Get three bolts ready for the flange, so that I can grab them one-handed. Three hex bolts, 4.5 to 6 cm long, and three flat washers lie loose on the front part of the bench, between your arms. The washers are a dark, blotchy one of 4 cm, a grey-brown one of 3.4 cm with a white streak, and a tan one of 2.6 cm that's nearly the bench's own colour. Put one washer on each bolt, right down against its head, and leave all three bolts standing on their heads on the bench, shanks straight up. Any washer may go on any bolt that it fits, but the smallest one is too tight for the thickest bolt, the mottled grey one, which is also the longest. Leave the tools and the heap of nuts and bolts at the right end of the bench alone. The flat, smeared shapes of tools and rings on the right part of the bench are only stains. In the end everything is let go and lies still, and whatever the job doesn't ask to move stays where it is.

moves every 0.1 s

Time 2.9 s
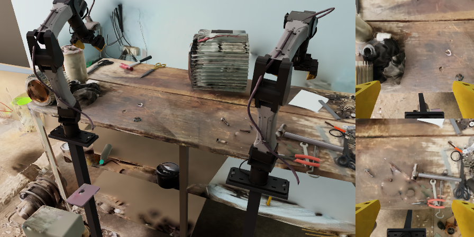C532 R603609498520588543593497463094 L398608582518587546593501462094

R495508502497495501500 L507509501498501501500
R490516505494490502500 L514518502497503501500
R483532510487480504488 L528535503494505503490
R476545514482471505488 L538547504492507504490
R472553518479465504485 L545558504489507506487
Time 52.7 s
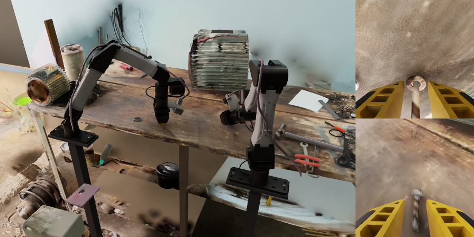C532 R552676536465554577591498542028 L480682534496600501522502402034

L499500500500500501508
hold
hold
hold
hold
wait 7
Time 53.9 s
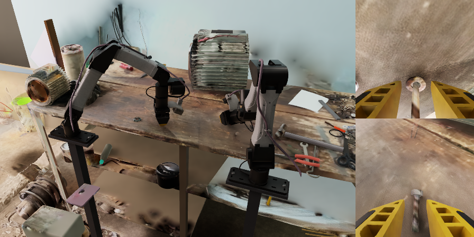C532 R552676536465554577591498542028 L480682534496600501522502402038

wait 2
R500503498500502500500 L500490501
R500507497500504500500 L500481502499499500500
R501512495499505500500 L497466504500498498500
R502518490496506500500 L494454506500497496500
R500521490495504501500 L472462516501491493507
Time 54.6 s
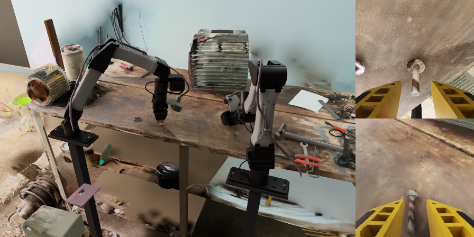C532 R553677537469552580592496538028 L476675534491600500522502402040

R498520492496502501500 L457471525503486489507
R497518492497501501500 L438489532503482491509
R497515491497501501500 L432504532502482494506
R496511491496500501500 L443516524501485496505
R496508492496500501500 L454521518501489497500
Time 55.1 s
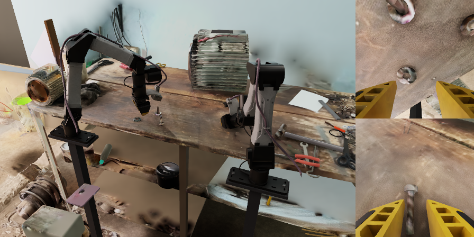C532 R554681537470552580593497537028 L455674545501600503542502409051

R496507492497500501500 L473520510501494498500
R496507493497500501500 L483518504500497499500
R496507493497500501500 L492509502
R497505494 L492505502
R498504496 L493503502
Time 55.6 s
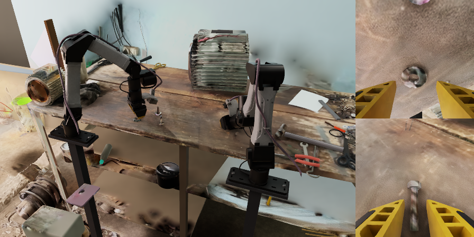C532 R553682536470553579593498537028 L451679546502600503545502411052

R499502497 L493502502
L493502501
L493502501
L495500501
L499497501
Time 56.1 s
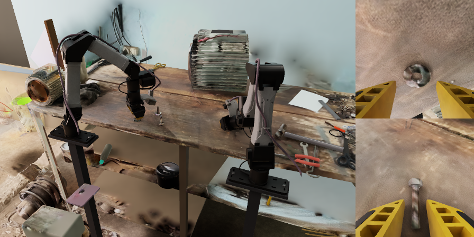C532 R553682535470554579593498537028 L449680547501600503546502411052

L501497501
hold
hold
hold
hold
hold
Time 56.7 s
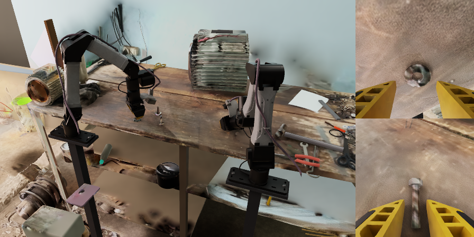C532 R553683535470554579593499537028 L450679547503600503545502411052

R500500501500500499472
R500500501500500499472
R501500501500500499492
R501499501500500500492
R501499501500500500492
R501490500
R501480500
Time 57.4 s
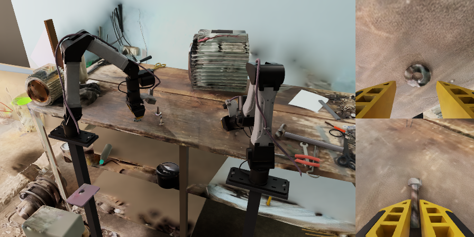C532 R553682534470556577593499537009 L450679547503600503545502411052

R495460500496504499491
R488440504495508497491
R477439508490516495491
R471446514487524493491
R469466511480531494491
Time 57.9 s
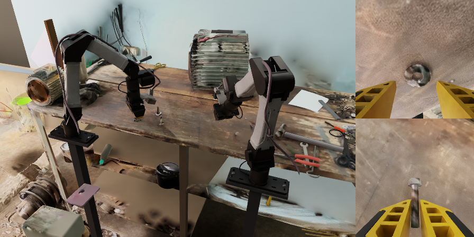C532 R542670528483580558596500529009 L450679547503600503545502411052

R471478510478536495491
R470487510476538498491
R467490509476539501491
R462491509477539505491
R457492508477538509492
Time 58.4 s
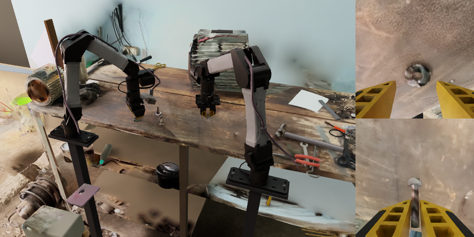C532 R529666526508598516599493490009 L450679547503600503545502411052

R452495505476537513492
R448498501474536516492
R446499498473536520492
R445500497472536523492
R444499495472535526492
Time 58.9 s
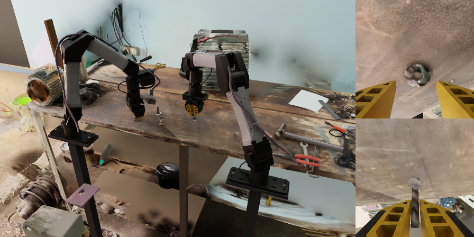C532 R512666525493597478588495452009 L450679547503600503545502411052

R443499494471534528492
R451507495475530526492
R458514497478526524492
R471518499484518517492
R484521497487512511492
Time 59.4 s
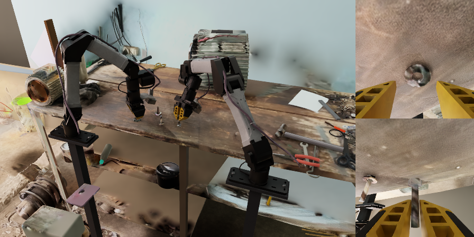C532 R498671523461584463571501429009 L450679547503600503545502411052

R492516499492507507492
R496509500494505505492
R497504502496504504491
R498504503497504503491
R498504503497503503491
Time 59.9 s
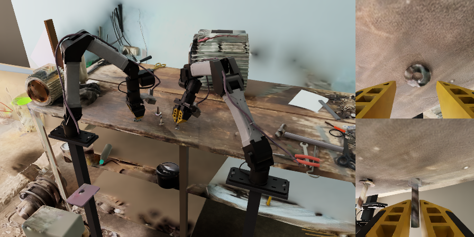C532 R497673522458582461568500427009 L450679547503600503545502411052

R499504503497503503491
R499504502498502502491
R499502501
hold
hold
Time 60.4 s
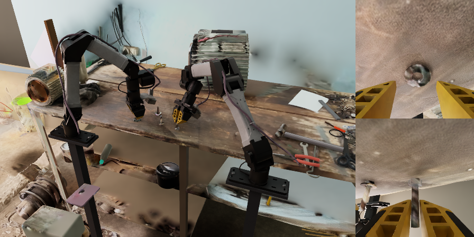C532 R496674523455580460567500425009 L450679547503600503545502411052

hold
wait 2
R499503499501500499491
R498507498502499498491
R498507498502499497491
R500505499503499497491
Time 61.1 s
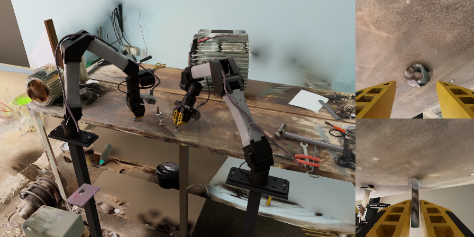C532 R496676523455580461566500425009 L450679547503600503545502411052

R500504499503499497491
R501503498502499497491
R501503498502499496491
R501503498502498496491
R502503498502498496519
